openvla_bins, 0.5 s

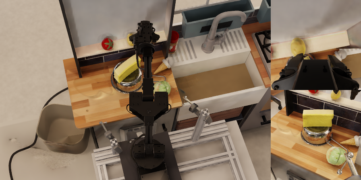R 29 -168 1384, -3 7 100, 100 -5 3, 45. Camera 1360, 0 -43 -90

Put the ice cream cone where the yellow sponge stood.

161 147 140 118 155 189 217
